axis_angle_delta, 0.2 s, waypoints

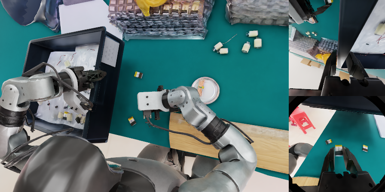R 190 71 77, -15 87 -48, 99 17 0, 18. L 262 156 219, 39 -27 -88, 7 96 -27, 20. Camera 150 -172 703, 11 36 -93, 9 -93 -35

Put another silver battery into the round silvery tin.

right position: 1.4 -1.1 -0.2; rotation: 0.16 0.08 -0.98 5.5; gripper: 1.2
left rotation: -0.12 -0.37 0.92 0.1; gripper: 0.0
